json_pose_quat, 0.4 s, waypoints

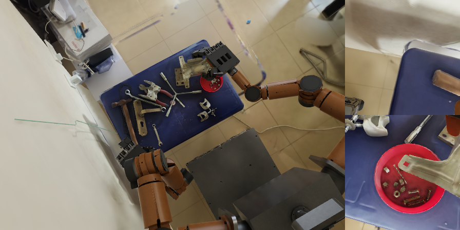R 644 -61 106, -2 48 -88, -88 41 24, 69, tips -86 -65 155, -129 -154 148, -95 -162 150, -37 -90 43, -19 -109 34. L 441 465 85, 17 5 -98, 59 80 14, 76, tips -94 68 154, -121 147 153, -97 166 151, -37 91 42, -18 109 35. Camera 376 268 1474, 9 -5 -99, -49 -87 0
{"right": {"position": [0.644, -0.061, 0.106], "rotation": [0.117, -0.498, 0.831, 0.217], "gripper": 0.069, "thumb": [-0.086, -0.065, 0.155], "index": [-0.129, -0.154, 0.148], "middle": [-0.095, -0.162, 0.150], "ring": [-0.037, -0.090, 0.043], "little": [-0.019, -0.109, 0.034]}, "left": {"position": [0.441, 0.465, 0.085], "rotation": [0.071, 0.314, 0.945, 0.051], "gripper": 0.076, "thumb": [-0.094, 0.068, 0.154], "index": [-0.121, 0.147, 0.153], "middle": [-0.097, 0.166, 0.151], "ring": [-0.037, 0.091, 0.042], "little": [-0.018, 0.109, 0.035]}}

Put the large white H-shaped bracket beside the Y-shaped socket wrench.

{"right": {"position": [0.644, -0.061, 0.107], "rotation": [0.121, -0.499, 0.831, 0.216], "gripper": 0.065, "ring": [-0.037, -0.091, 0.043], "little": [-0.019, -0.109, 0.035]}, "left": {"gripper": 0.075, "thumb": [-0.094, 0.069, 0.154], "index": [-0.122, 0.147, 0.152], "middle": [-0.097, 0.167, 0.150]}}
